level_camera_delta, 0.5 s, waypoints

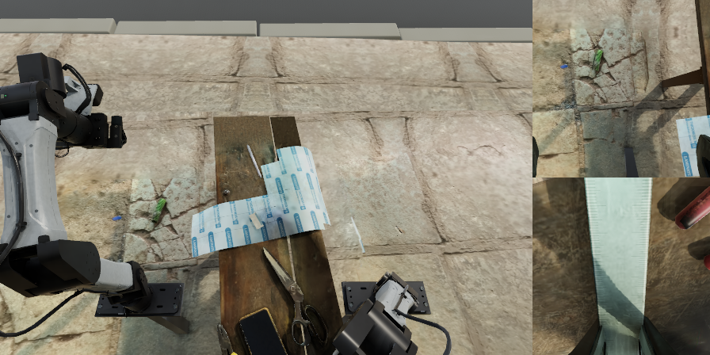R -3 849 -98, 4 100 4, 15 -4 99, 23. L -369 571 458, -2 89 45, 100 0 3, 98. Camera 873, 0 85 53, 100 0 0

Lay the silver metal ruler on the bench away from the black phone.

R496507492497499503489 L500500500
